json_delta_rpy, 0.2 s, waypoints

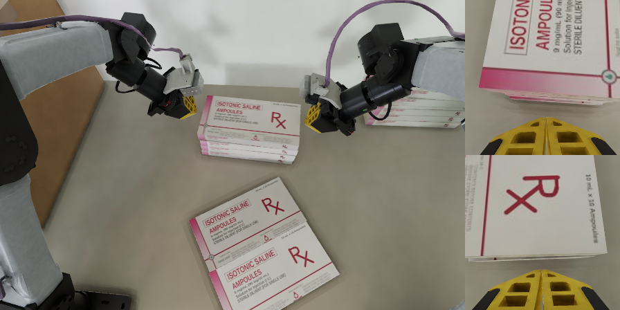R 406 -127 91, 5 64 -77, 100 -7 1, 0. L 423 146 91, 2 -64 -77, -100 -3 0, 0. Camera 60 2 560, 47 7 -88, 8 -100 -4

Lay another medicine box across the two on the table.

{"right": {"position": {"x": -3.1, "y": 0.7, "z": -4.3}, "rotation": {"roll": 0.0, "pitch": 0.8, "yaw": 0.4}}, "left": {"position": {"x": -1.9, "y": -2.8, "z": -3.9}, "rotation": {"roll": 0.4, "pitch": 0.5, "yaw": -0.2}}}
